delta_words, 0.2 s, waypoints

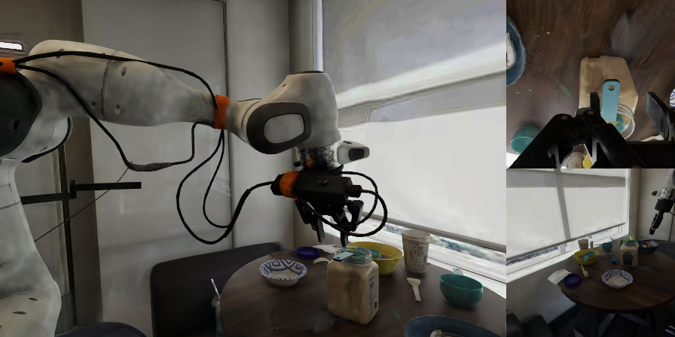R 166 185 578, 19 95 24, -77 0 64, 50. Camera 398, 0 5 100, 100 3 0

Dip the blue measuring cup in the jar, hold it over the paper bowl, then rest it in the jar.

R right 3 near 1 tipaway 0 close 1
